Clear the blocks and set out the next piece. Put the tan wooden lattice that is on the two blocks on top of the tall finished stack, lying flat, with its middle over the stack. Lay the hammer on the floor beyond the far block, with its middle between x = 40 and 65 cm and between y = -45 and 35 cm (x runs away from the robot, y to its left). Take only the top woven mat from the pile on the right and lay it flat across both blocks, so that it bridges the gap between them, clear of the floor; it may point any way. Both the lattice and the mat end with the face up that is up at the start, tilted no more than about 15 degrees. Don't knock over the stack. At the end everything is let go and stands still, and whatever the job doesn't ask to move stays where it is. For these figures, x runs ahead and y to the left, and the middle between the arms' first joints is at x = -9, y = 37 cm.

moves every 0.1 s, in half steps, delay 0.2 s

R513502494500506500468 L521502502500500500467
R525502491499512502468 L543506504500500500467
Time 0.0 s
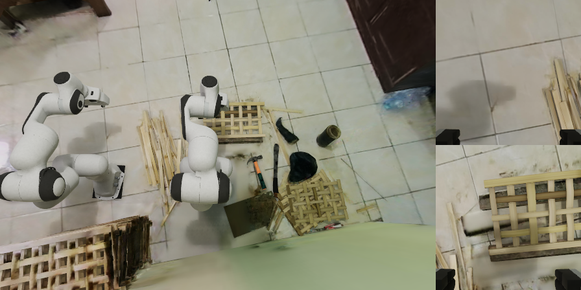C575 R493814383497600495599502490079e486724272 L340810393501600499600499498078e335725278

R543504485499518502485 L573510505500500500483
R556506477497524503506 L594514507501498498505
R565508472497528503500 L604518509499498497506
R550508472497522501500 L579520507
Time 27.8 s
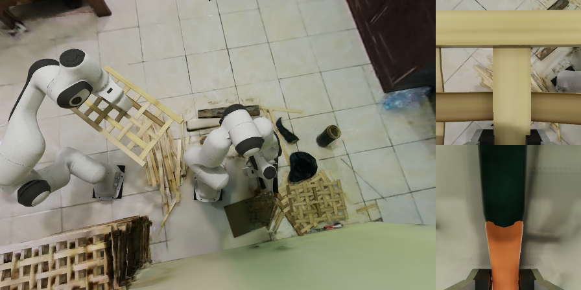C575 R562884319492595530403499475020e526731328 L403730361506600501577495436021e324723283

R502462505 L509446433500524496490
R502440512 L509448428500524496490
R500422515 L509450424500526496490
R499406519 L510448414500530496490
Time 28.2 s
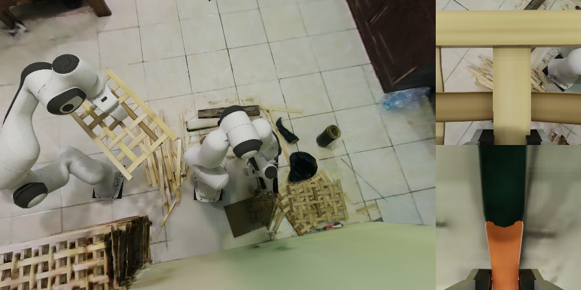C575 R563880319491595529403498475020e523729325 L404724352507600499568494426021e322724282

R497420523504500495490 L508456432501524496490
R495414528507500494490 L506456429501524496490
R493412528506498496490 L506458425501526498490
R497404529504500495490 L506458414501530498490
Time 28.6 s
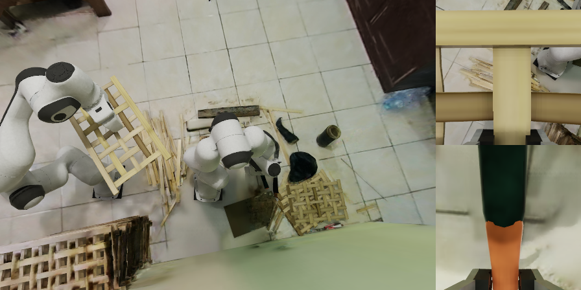C575 R564870320490596528403497475020e513723313 L405720341508600498556493417021e320725282

R499420525507502494490 L506462431501522498490
R506426539509500495490 L503466432501524498490
R510434556508496497490 L502468434499526497490
R518438569503492499490 L503468428499532497490
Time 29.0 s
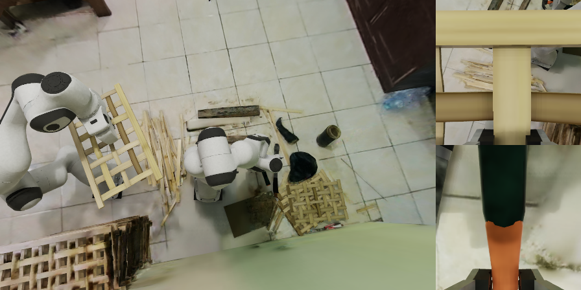C575 R564857324492596528403499475020e498719297 L406716330508600497542494410021e318725282

R515454555500492500490 L501472444499522497490
R523468563499492502490 L499474442499524497490
R530480570499492502490 L499474437499526497490
R536484587499490504490 L500474429499530497490
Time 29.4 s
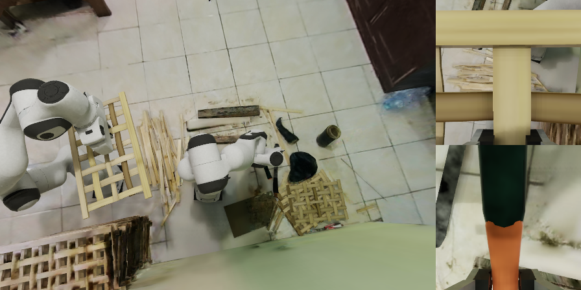C575 R565850332493595530404501472020e492719293 L406714321507600495529493405021e317725282

R533490580499492504490 L499476442501522498490
R532498588498492506490 L498478439501524498490
R533506595496492505490 L498480435499526497490
R534510604495490507490 L497480426499530497490
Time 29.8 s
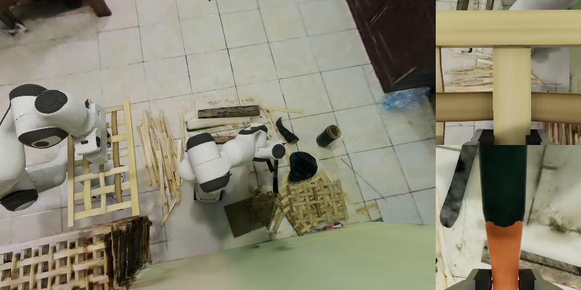C575 R568847342493595531405503468020e493719295 L406713313507600493515492401021e315726282

R532512588495492507490 L496482440499522497490
R530516593495492507490 L495482438501524498490
R526516596496492505490 L494484433499526497490
R524516608496490505490 L495484425499530497490
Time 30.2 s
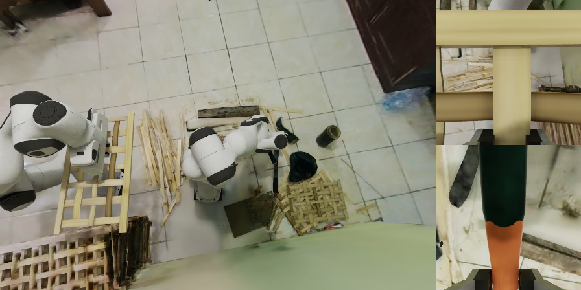C575 R570846353491595530407502464020e498719302 L406712304506599492501492400021e314726283

R521514594498492506490 L496486440501522498490
R517518599498492506490 L495486438501522498490
R513520602498492506490 L492488434498526499490
R512520612498492506490 L491490425498530499490
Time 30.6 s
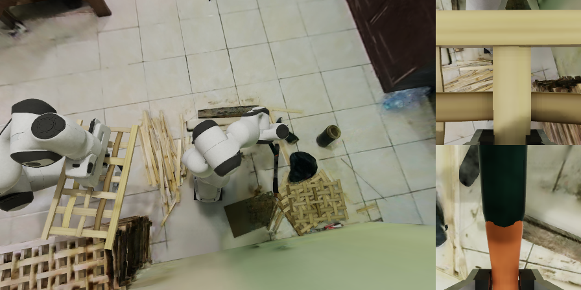C575 R572846363490595529408502461020e501719308 L406712296505599491488491401021e313726283

R509520596499494504490 L492490439498524499490
R507522602499492504490 L493490437501524498490
R506524605499492504490 L492490434499526497490
R504524615499492504490 L493490426499530497490
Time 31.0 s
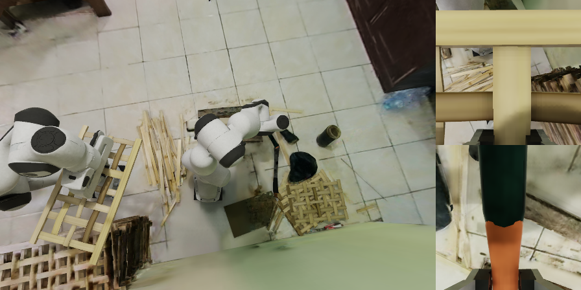C575 R572847374489595529410502457020e504720316 L406713286503599489474491404021e312726283

R504522598498494506490 L494490439499522497490
R503524602498494506490 L495490438499522497490
R503524607498492506490 L496490434499526497490
R501524617500492504490 L497490426499530497490
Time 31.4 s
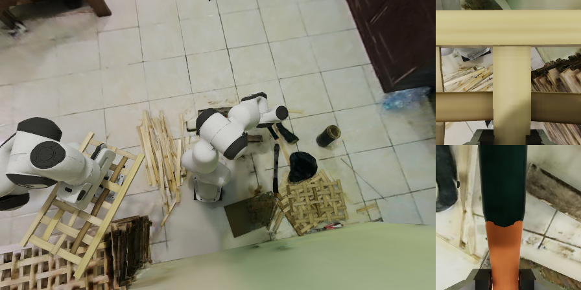C575 R572848387488595527411502454020e506723324 L405714276502599488459490409021e311727284

R501524601500492504490 L498488439499524497490
R499526605500492504490 L501488438499524497490
R498528609500492506490 L502488436497526497490
R496526619500492506490 L503488428497530497490
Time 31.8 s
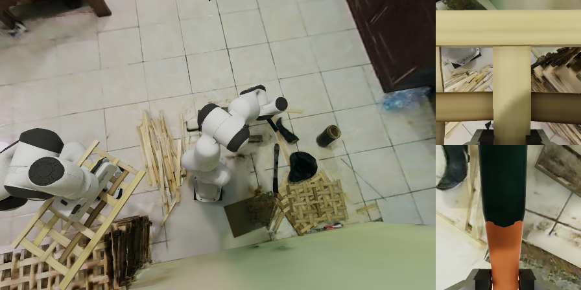C575 R572849398487595527413502451020e508725329 L404715268500599489448490415021e310727284

R496526602500494506490 L506486440496524499490
R495526605500492504490 L503486439496526499490
R495528610499492504490 L502484434496528500490
R493528620498492506490 L503484428496532500490
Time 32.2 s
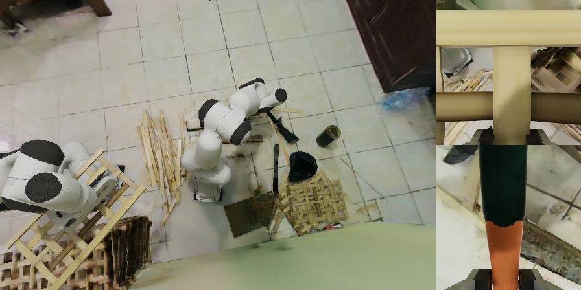C575 R571850410486595526415502447020e510728337 L402716258499599489436491424021e309727284

R494526603498492506490 L505484439496526500490
R493530605498492506490 L500484435496526500490
R494530607499490504490 L495482431494528500490
R493530616499490504490 L488482422493532502490
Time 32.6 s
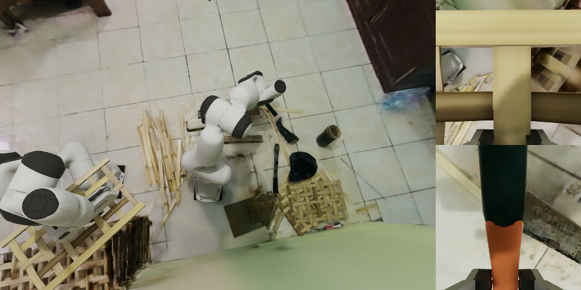C575 R571850423484595526417502445020e511732344 L400717249498599489426491434021e310727284

R493528598497490503490 L491482436494524500490
R492532602497490503490 L484482431495524502490
R491536604497488503490 L478482425493526502490
R490540612495488502490 L469482415493528502490
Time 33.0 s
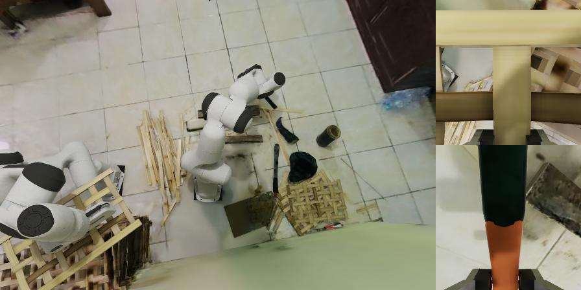C575 R571851433483595527418502442020e513736349 L397717241496599489418491444021e310726285

R490538595495488502490 L477482428495524502490
R491558587495490502490 L470482430495524502490
R493576579495492502490 L464480428493526502490
R491592576495492502490 L456480420492528503490
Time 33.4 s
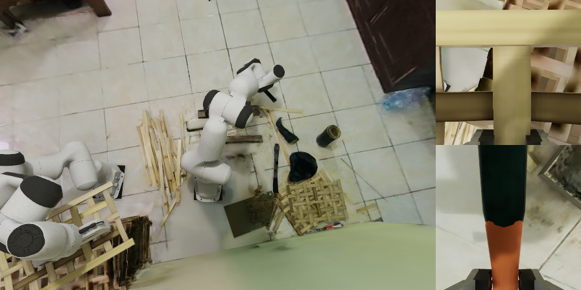C575 R570854446482595526421502439020e515743356 L391718229495599489411490456021e310726285

R491582567495494502490 L466478435494522504490
R491592556497494503490 L464482432494522504490
R492598546 L463484430492524503490
R493600540 L461486429492526503490
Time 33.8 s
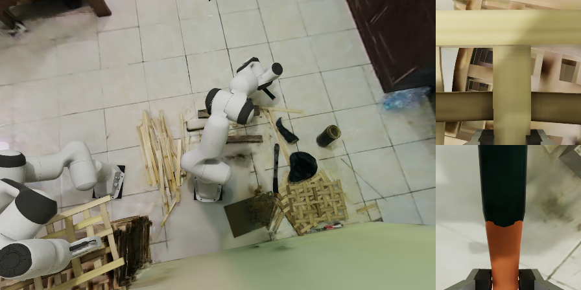C575 R570863452481595524422501437020e517751363 L384719220493599490406490467021e310726285

R492582536 L471484443492520503490
R493572534 L478492453494514504490
R492560531 L488498461494510504490
R493552529 L491504464494508504490
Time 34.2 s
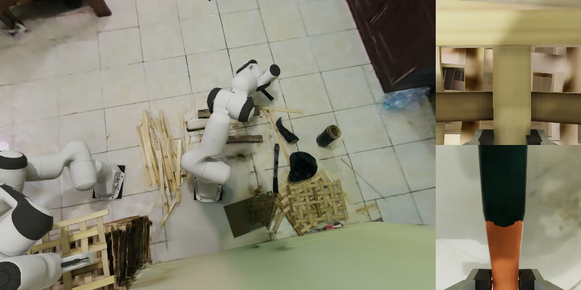C575 R570873453482596522423500437020e518757367 L379720212492599490403490476021e310726284

R491546529 L493504469494506504490
R492542527 L495506474494504504490
R490540526505498504490 L499508480494502504490
R490538526505498504490 L500510483494500504490
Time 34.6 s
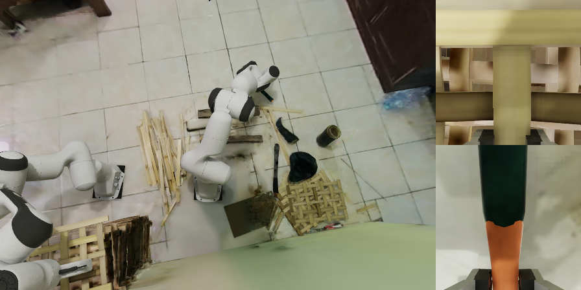C575 R570877454482596522422500437020e519761368 L377722208492599490403490480021e310727284

R488538525505498504490 L500512483494500504490
R488538525505498504490 L498514482494500504490
R489538523505496504490 L498514482495500502490
R489534523505496504490 L497508486
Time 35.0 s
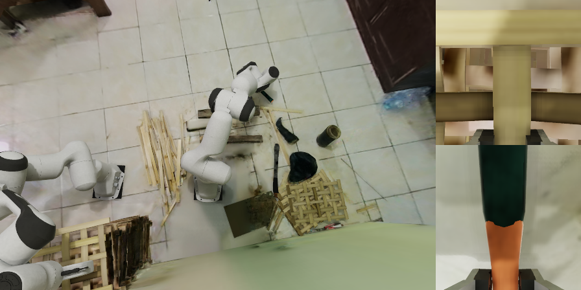C575 R571879454482596522422500437020e520762369 L378724207491599490403489480021e310727284

R489530523504496506490 L496502488
R489528523504496506490 L496498490
R489526523504496506490 L497496490
R487526523504496506490 L497496492
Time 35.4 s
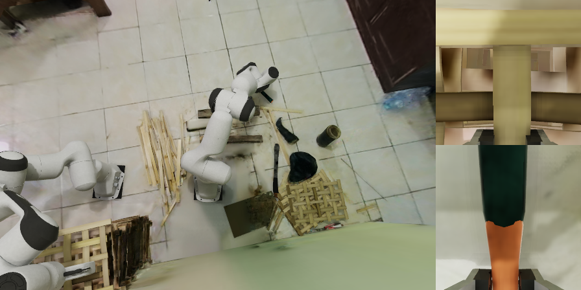C575 R571880455482596522422500437020e520763370 L378726206490599489403488480021e310727284

R488524519503496503490 L497496492
R493518512 L497496492
R497510507 L497498497
hold
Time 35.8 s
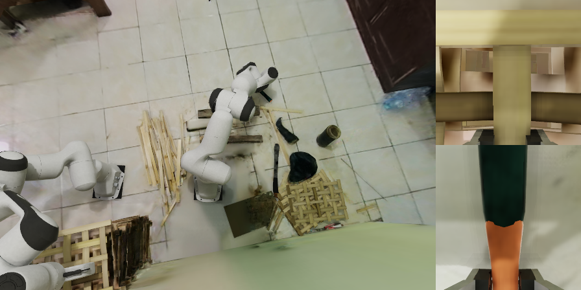C575 R569883457481595523423500436021e520765370 L377726205490599488403488481021e310727284

hold
R498502495
R498502495
R498502495
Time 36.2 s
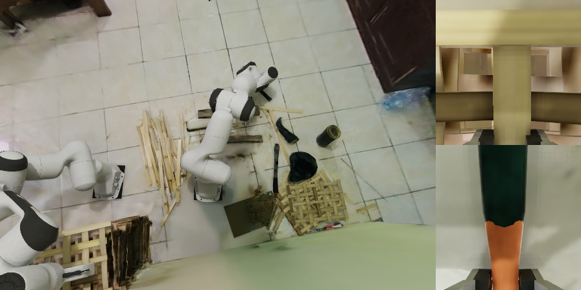C575 R569883458480595524423500436020e520766371 L377726205490599488403488481021e310727284

R498502495
R498502495
R498502495
R498502495
R498502495
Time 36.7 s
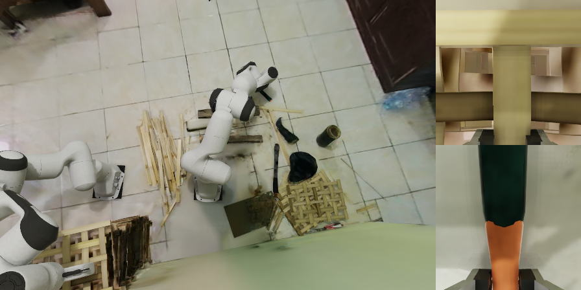C575 R569883458480595524423500436020e520766371 L377726205490599487403488480021e309727285

R498502495
R498502495
R498502495
R498502495
R498502495
R498502495
R498502495
R498502495
R498502495 L500506500
R498502495 L500512500
R498502495 L500512500
R498502495 L500516500
R498502495 L500518500
R498502495 L500516500
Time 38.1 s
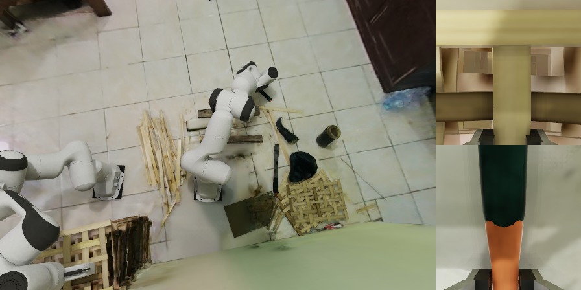C575 R569883458480595524423500436020e520766371 L377727205489599488403487480021e309727285

R498502495 L499518502
R498502495 L501518503
R498502495 L500516504
R498502495 L500500500500500500490
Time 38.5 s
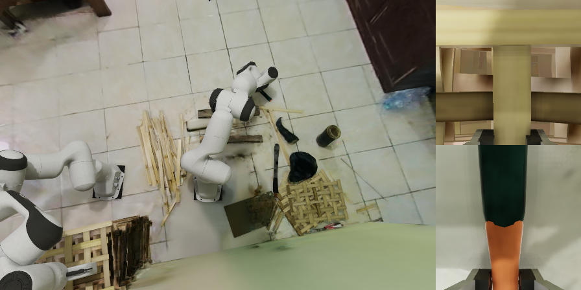C575 R569883458480595524423500436020e520766371 L377729204488598487403486480021e309727285

R498502495
R498502495
R498502495
R498502495499500502514 L500500500500500500522
R498502495499500502513 L500500500500500500522
R498502495500500500513 L500500500501500498521
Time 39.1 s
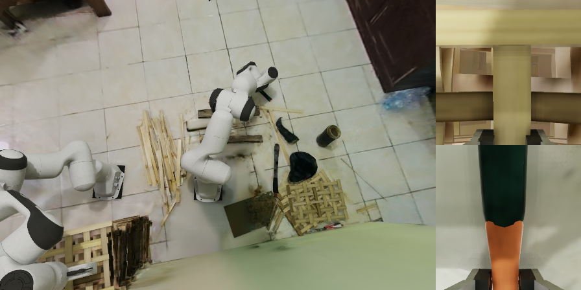C575 R569883458480595524423500436020e520766371 L377729204488598486403485480021e309727285

L503504503
R504492506 L501504503
R503492508 L499504502
R503492508
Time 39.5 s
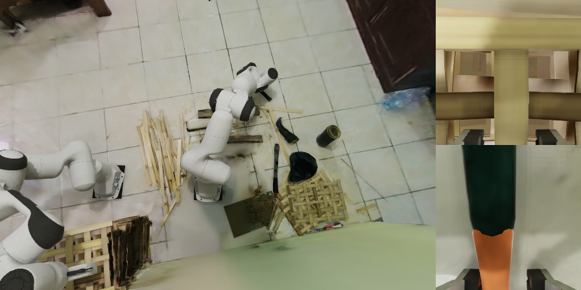C575 R568885456479595523424498436034e520766371 L377729204487598486403484480040e309727285

R504492506
R502492505
R500494504
R499496504
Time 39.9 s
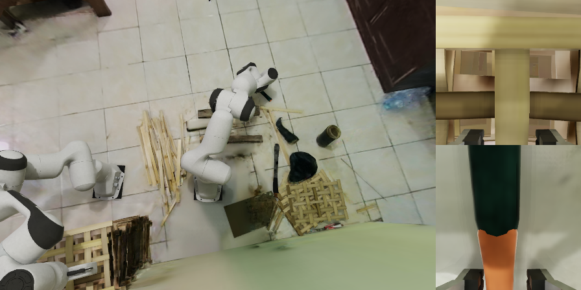C575 R569884457480595523423500436034e520766371 L377729204488598486403485480040e309727285

hold
R497478501 L505482504
R496458499 L508460507
R496414494 L513422520
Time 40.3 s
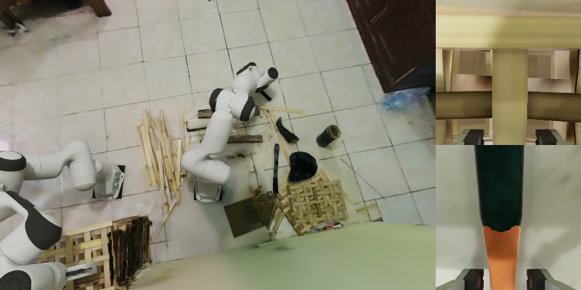C575 R569883457480595524423500436034e520765370 L377729204489598487403486480040e308727284

R495380485 L518386531
R497372471 L518394552
R497378458493502502500 L521416571
R496392449491502501500 L524442587498502506500
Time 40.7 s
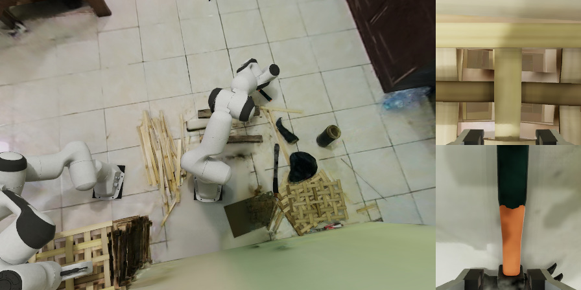C575 R570870459480594527424503435034e518759367 L377720207491599488403488479040e310727284

R496428451489502500500 L523464573498502506500
R500444440487498499500 L517478560
R506452429488494497500 L513488548
R513448419488490497500 L511496547
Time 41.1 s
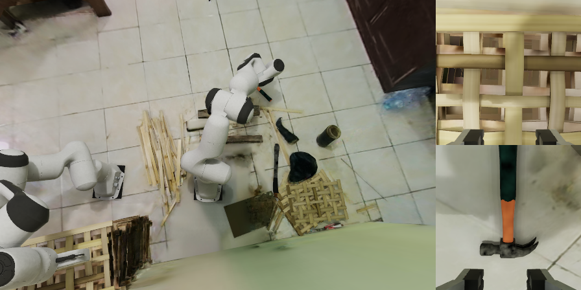C575 R570854455479594528424503435034e516748361 L379713218489598486403487479040e312725285

R511456429488490497500 L512500539
R513460419491488496500 L512504530
R517468408491484496500 L511504521
R520472396491482496500 L510506517
